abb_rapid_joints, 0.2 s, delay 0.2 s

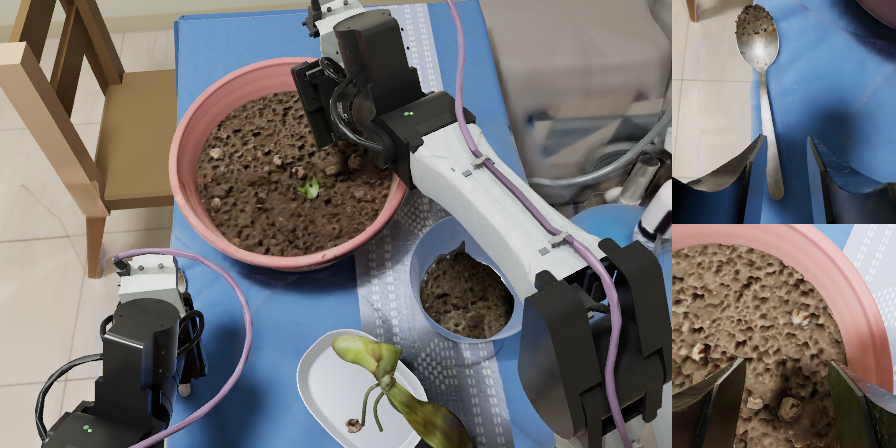R joints 22 121 103 -18 -1 -1, 541 -27 167, 75 31 -58, 39 -92 0, 57. L joints -19 64 26 -4 -16 -14, 288 190 80, 77 3 -64, 3 -100 -1, 28. Camera 53 -2 824, 44 -2 -90, -8 -100 -2
T_ROB_R: MoveAbsJ [22.3,120.8,103.0,-17.9,-0.5,-0.6], vmax, fine, tool0;
T_ROB_R: g_MoveTo 57.5;
T_ROB_L: MoveAbsJ [-19.2,64.0,26.1,-3.5,-16.2,-13.5], vmax, fine, tool0;
T_ROB_L: g_MoveTo 27.6;

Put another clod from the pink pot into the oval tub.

T_ROB_R: MoveAbsJ [21.3,131.3,118.2,-25.2,-0.3,0.0], vmax, fine, tool0;
T_ROB_R: g_MoveTo 57.7;
T_ROB_L: MoveAbsJ [-15.6,67.6,20.9,11.3,-20.3,-13.9], vmax, fine, tool0;
T_ROB_L: g_MoveTo 26.7;
